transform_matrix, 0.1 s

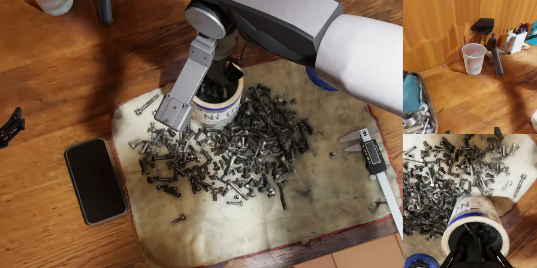R 484 -30 109, -1 -1 -100, 63 78 -2, 16. L 466 331 127, 79 -21 -58, -25 -97 1, 70. Camera 115 37 1056, 29 -3 -96, -12 -99 0
right matrix: -0.776 0.631 -0.010 0.484 0.631 0.776 -0.014 -0.030 -0.001 -0.017 -1.000 0.109; gripper: 0.016
left matrix: 0.562 -0.249 0.789 0.466 -0.135 -0.968 -0.209 0.331 0.816 0.011 -0.578 0.127; gripper: 0.070

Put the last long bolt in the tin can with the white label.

right matrix: -0.751 0.660 -0.019 0.490 0.660 0.752 0.006 -0.032 0.018 -0.008 -1.000 0.155; gripper: 0.020
